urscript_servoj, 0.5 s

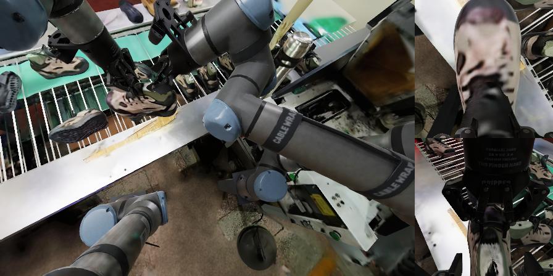R joints -41 -75 -113 -37 109 -19, 379 63 424, 18 72 -67, 97 -25 0, 69. L joints -88 -80 -94 -100 78 -73, 402 132 368, -6 -20 -98, 97 -25 -1, 34. Camera 65 -7 757, 30 -16 -94, -19 -98 10
servoj([-0.7218, -1.3119, -1.9803, -0.6451, 1.9094, -0.3280]) # right
rq_move(53) # right
servoj([-1.5422, -1.3908, -1.6481, -1.7447, 1.3667, -1.2801]) # left
rq_move(155) # left

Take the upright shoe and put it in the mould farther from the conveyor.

servoj([-0.6843, -1.4285, -2.0445, -0.4560, 1.8824, -0.2997]) # right
rq_move(52) # right
servoj([-1.5423, -1.3916, -1.6474, -1.7423, 1.3667, -1.2802]) # left
rq_move(255) # left
